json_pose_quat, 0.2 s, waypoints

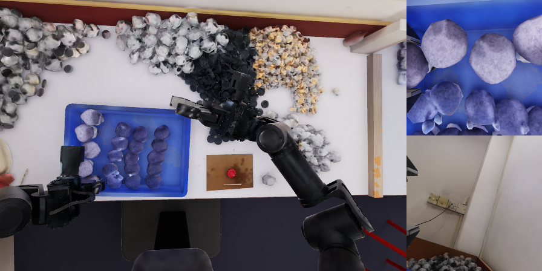R 384 -10 258, 19 93 30, 35 22 -91, 62. L 155 253 79, -1 0 -100, -5 -100 0, 56. Camera 322 -5 854, -2 -12 -99, 0 -99 12
{"right": {"position": [0.384, -0.010, 0.258], "rotation": [0.780, -0.592, -0.028, -0.201], "gripper": 0.062}, "left": {"position": [0.155, 0.253, 0.079], "rotation": [0.001, -1.000, 0.024, 0.003], "gripper": 0.056}}

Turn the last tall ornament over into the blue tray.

{"right": {"rotation": [0.779, -0.593, -0.028, -0.201]}, "left": {"position": [0.153, 0.253, 0.072], "rotation": [0.001, -1.000, 0.025, 0.005], "gripper": 0.044}}
